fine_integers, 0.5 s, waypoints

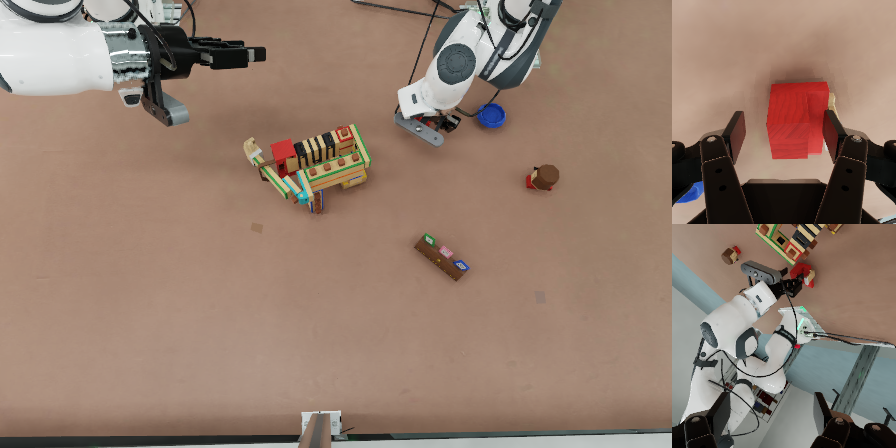R 377 -106 440, -40 80 -44, -62 -59 -51, 71. L 272 273 50, -26 7 -96, -53 -84 9, 64. Camera 885 16 1050, -32 2 -95, 1 100 2
37724,-10630,43982,-20785,5333,8736,7100,27151,27301,5034,29769,-8729,-4288,6421

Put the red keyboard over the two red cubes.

37709,-10635,43952,-20782,5336,8741,7039,27219,27063,5561,29756,-8755,-4240,46
